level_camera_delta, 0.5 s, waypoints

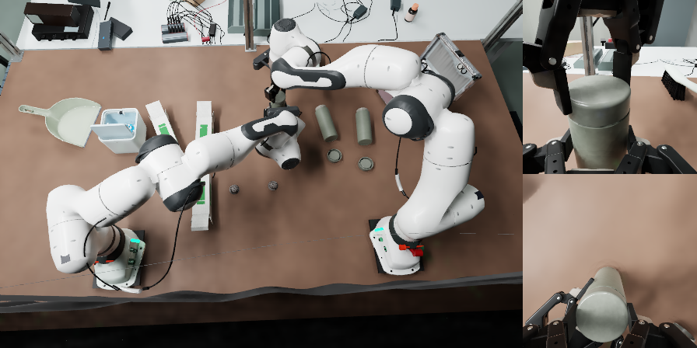R 76 1061 781, 0 100 0, 71 0 70, 61. L 77 1122 782, -10 32 94, 99 1 10, 62. Camera 1226, 1 93 38, 100 -1 0

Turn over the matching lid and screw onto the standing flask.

R499500497500599500460 L500500500500500500460
